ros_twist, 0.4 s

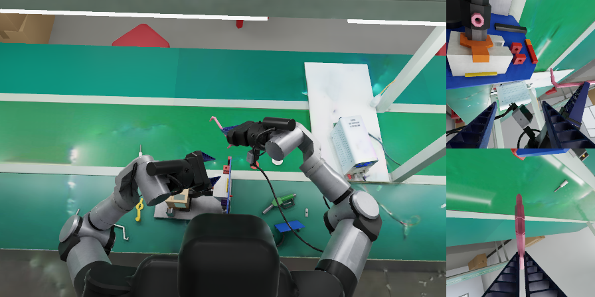R 545 -14 243, 39 61 -69, -61 73 30, 8. L 392 12 262, 39 -54 -74, 91 33 24, 59. Camera 30 -11 1227, 41 0 -91, 3 -100 1

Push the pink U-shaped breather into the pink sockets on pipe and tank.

right_twist: {linear: {x: -0.038, y: 0.105, z: -0.029}, angular: {x: -0.27, y: 0.03, z: 0.42}}
right_gripper: {position: 0.000}
left_twist: {linear: {x: -0.045, y: 0.092, z: -0.019}, angular: {x: -0.04, y: 0.05, z: -0.04}}
left_gripper: {position: 0.060}
